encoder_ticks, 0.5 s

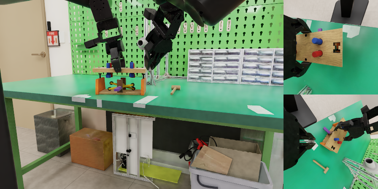R joints -13 -38 23 -129 -17 77 34, 432 -142 138, 37 49 -79, 80 -60 0, 13. L joints -84 17 -104 -76 -112 -58 20, 504 31 104, 7 -21 -98, 95 32 0, 96. Camera -280 -426 172, 90 40 -19, 41 -91 0
1902,1610,2313,581,1849,2929,2431,13,1092,2240,862,1183,779,1385,2273,96

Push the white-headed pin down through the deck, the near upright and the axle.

2039,1760,2235,494,1849,2900,2325,0,1092,2240,862,1183,779,1385,2273,54
